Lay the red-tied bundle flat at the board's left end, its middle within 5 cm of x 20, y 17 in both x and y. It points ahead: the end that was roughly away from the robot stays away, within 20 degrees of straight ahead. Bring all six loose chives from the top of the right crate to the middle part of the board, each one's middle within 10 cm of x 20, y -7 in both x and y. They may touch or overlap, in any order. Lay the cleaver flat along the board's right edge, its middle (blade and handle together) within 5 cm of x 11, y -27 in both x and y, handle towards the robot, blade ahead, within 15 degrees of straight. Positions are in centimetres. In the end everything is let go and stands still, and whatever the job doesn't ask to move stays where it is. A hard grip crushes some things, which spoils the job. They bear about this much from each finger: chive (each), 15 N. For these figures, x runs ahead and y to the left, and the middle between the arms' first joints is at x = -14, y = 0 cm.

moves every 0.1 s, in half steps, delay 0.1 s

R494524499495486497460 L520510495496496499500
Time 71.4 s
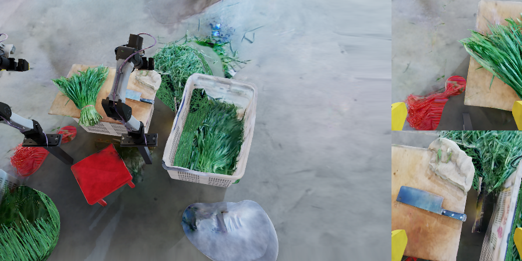C563 R427756476499587549600500502095 L266757474500588548600501498094

R490546499489470492460 L539522488492494499500
R484568498484456488479 L574542477485488496500
R480572501484444486500 L592550467481478497500
R477576505486438484500 L606554461479470497500
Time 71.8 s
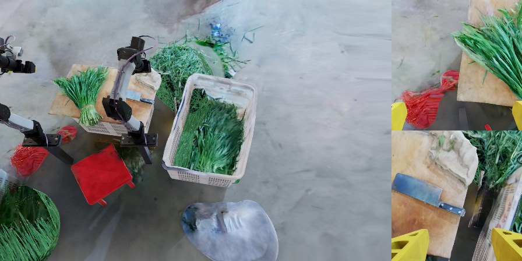C563 R426764474497591542599497513055 L275762473502591542600500496094

R475578508486434484500 L605556459477462497500
R473578508484432484500 L601564457475456497500
R475578508484432484500 L599568458473454498500
R475578506484432484500 L602574461469452498500
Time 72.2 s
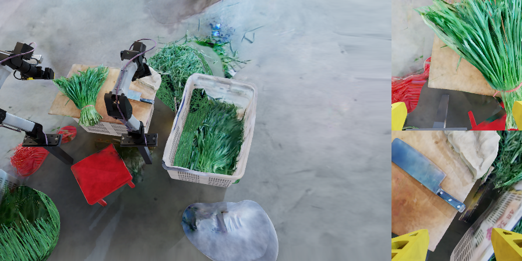C563 R423777474493595530591494541055 L296771467501595531600498502094

R478582503484434484500 L604574461469454498500
R480582501483434482500 L606574461471454498500
R482582501481434482500 L608572460472456500500
R484582500481434482500 L610576462471456498500
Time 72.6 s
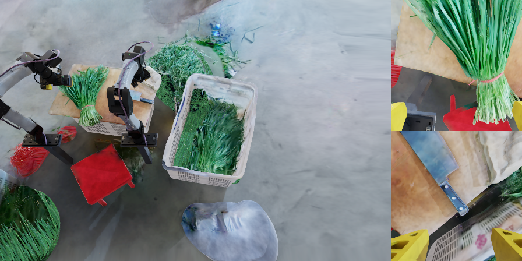C563 R420790474491598518573494568055 L316782460498599516599499516094

R486582500481434482500 L612580464471458494500
R488584498481436482500 L595584472477462493500
R489584495479434481500 L576586479483470492500
R491588495484448484500 L546582485489478495500
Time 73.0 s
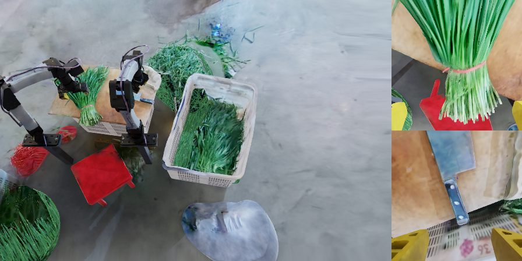C563 R417804475495600506549497587055 L333796456497600502596502529094

R493594495486460488500 L527578488493484497500
R497590494493474493500 L515562494496490499500
R498582500497484496500 L510550497498492498500
R498564502500490498500 L506540499
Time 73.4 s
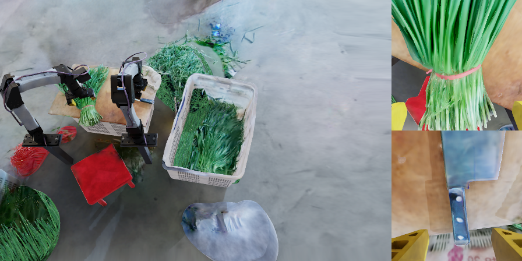C563 R416818474500600499533501595055 L337807454499600499594501535094

R497552505500492498500 L501536496
R496540503500494498500 L499524494
R496534499 L497516492497498505500
R497522494496496499500 L495510493497498505500
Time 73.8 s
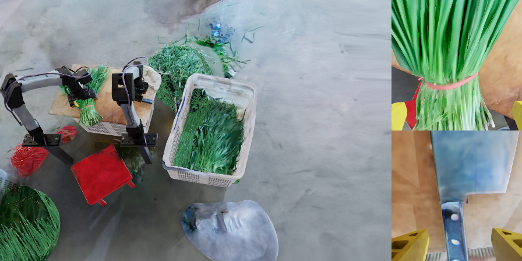C563 R416826475500600501531499595055 L338811455501600500593499536094

R497514492496496499500 L493510491495498505500
R498508488494496499500 L490510489495498507500
R498508484492496499500 L488510490495498507500
R497508482492496499500 L488510490495498507500
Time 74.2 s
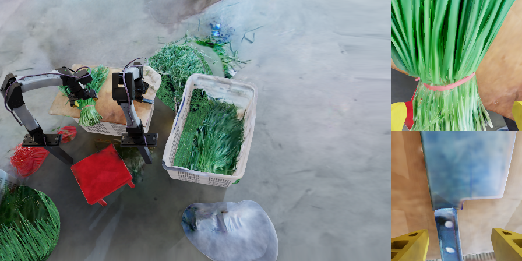C563 R416827476500600503531497595055 L339812455501600501593499537094

R497508482492496499500 L491508491495498505500
R497506482492496499500 L493502493
R498504486494496501500 L495500495
R500502488494498501500 L495500497
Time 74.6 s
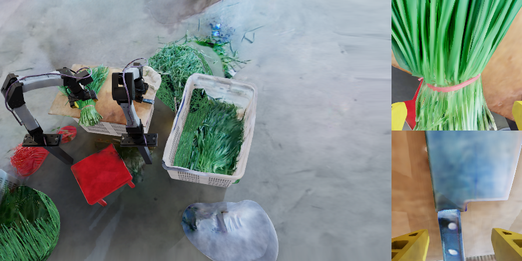C563 R416828476501600501530498595055 L338813454499600499593501537094

R501502490
R499500494
hold
hold
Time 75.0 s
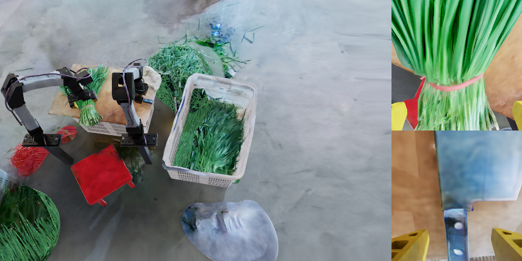C563 R416828474501600499529501596055 L338813454499600498593502537094

hold
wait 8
R496506503 L495518509
R492510501 L488538516500496500500
R490516501 L490560516
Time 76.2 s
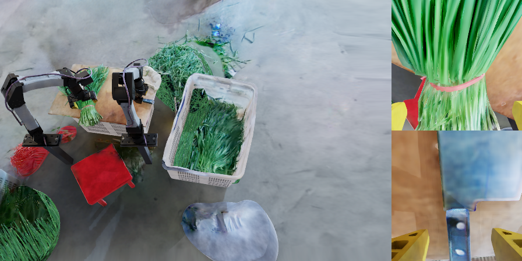C563 R416829474500600498529501596055 L337814453498600497593503538094

R488520502 L497570519
R490518499 L506556515
R492514499 L510546517505502495500
R496508501 L513538518507502493500
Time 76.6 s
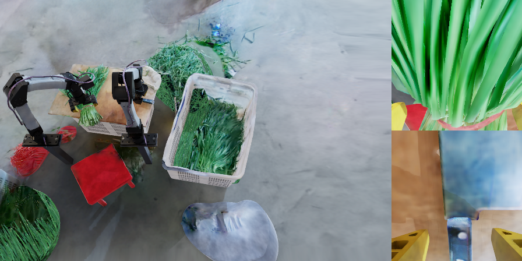C563 R415830474500600498528502596055 L334823453496600496592505539094

R496508501502500500460 L510530517505502495460
R496508499502500500460 L508520513504502497460
R496508499502500500463 L508510513504500497460
R496506499502500500479 L506506511504500499460
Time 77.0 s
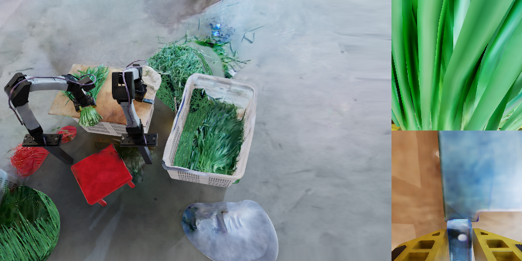C563 R415831474500600498528501596021 L335827454498600497592503539060

R498506498502500500479 L506506511502500500460
R498506498502500500479 L506506511502500500460
R498506498 L505506509502500500460
R502494498 L505490509
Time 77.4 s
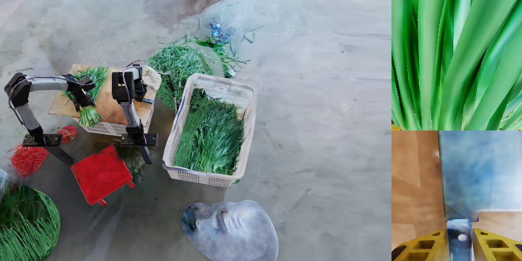C563 R415831474500600498528501596021 L335827454498600497592503539058

R506480497 L503476510
R511468494 L505460509
R515456494 L505446509
R513456494 L503450510
R510458503 L503458508
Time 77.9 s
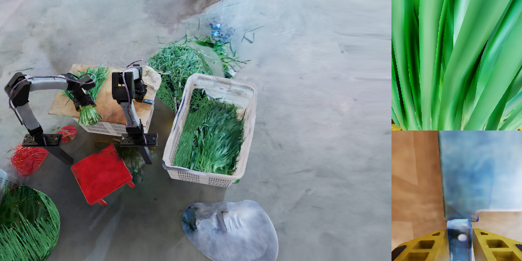C563 R415830472500600496528503596021 L336825454498600496592504539058

R507464509508498499490 L501466508506502497490
R506468513508498499490 L501468508506502497490
R504468516510498499490 L501468508506502497490
R505468518510498501490 L501468508506502497490
